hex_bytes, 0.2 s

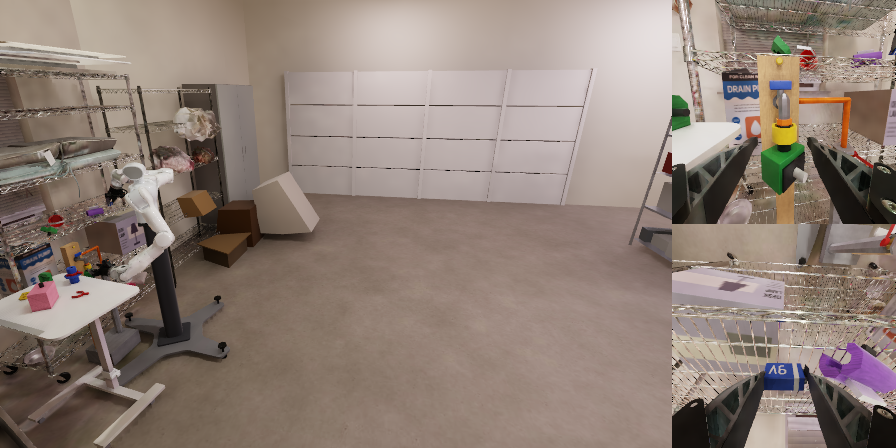R -1729 797 2556, -50 87 5, -12 -2 -99, 46. L -1537 1047 1980, -95 -3 32, 32 1 95, 66. Camera 1026, 0 35 94, 100 0 0

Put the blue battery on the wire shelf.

7C078487D8117CC833FFF8057FC7FA8008008003DD
